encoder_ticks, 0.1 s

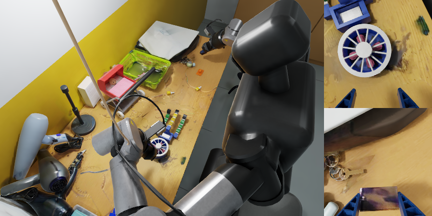R joints 16 -59 -27 -111 139 -67 126, 343 -576 81, 52 -33 -79, -54 -84 0, 41. L joints -57 78 -48 -109 -70 -78 -20, 309 192 123, -15 -40 -90, -93 36 0, 45. Camera 118 469 866, 27 -53 -81, -89 -45 0
2233,1373,1743,782,3624,1286,3482,41,1397,2934,1500,811,1250,1162,1823,45

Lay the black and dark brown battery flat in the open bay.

2251,1379,1736,752,3613,1292,3471,0,1397,2934,1500,811,1250,1162,1823,46
